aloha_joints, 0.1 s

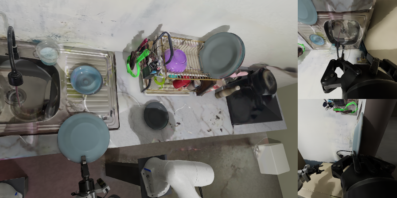R joints -12 -79 136 -126 -31 120 59, 125 28 13, 99 9 14, 14 -3 -99, 7. L joints 1 -64 8 -160 4 126 5, 348 440 396, 49 0 -87, 1 100 1, 87. Camera 150 200 1100, 23 -47 -85, -12 -88 45
[0.023, -1.112, 0.142, -2.794, 0.069, 2.198, 0.086, 1.00, -0.215, -1.378, 2.374, -2.193, -0.538, 2.096, 1.031, 0.08]

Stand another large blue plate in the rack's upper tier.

[0.023, -1.112, 0.142, -2.794, 0.069, 2.198, 0.086, 1.00, -0.222, -1.385, 2.379, -2.181, -0.536, 2.092, 1.032, 0.00]
